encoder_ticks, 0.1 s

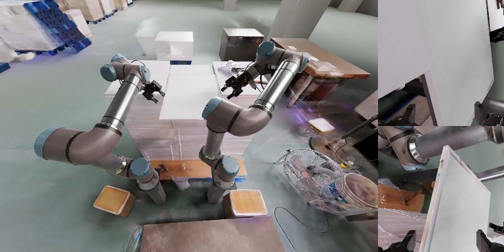R joints 49 -93 72 -25 -65 -66, 351 -249 73, -19 74 -65, -18 62 76, 88. L joints 80 -104 91 -67 -137 195, 330 153 55, -26 -70 -67, -23 -63 74, 88. Camera -340 -4 567, 66 -2 -75, -2 -100 1
2609,992,2871,1765,1314,1295,88,2958,870,3083,1286,485,4270,88

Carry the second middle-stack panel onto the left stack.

2602,988,2881,1770,1308,1287,88,2958,870,3083,1286,485,4270,88
